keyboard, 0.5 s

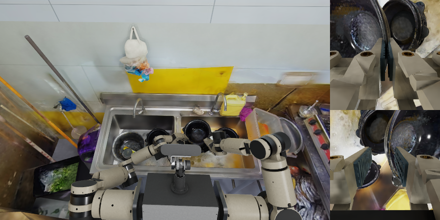R 275 1168 511, -1 85 53, -53 -45 72, 29. L 144 1226 574, 61 72 33, -63 70 -35, 2. Camera 1269, -1 83 56, 100 1 0

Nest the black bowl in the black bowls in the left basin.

L> a117 r40 w44 k1 q14 l2 x2
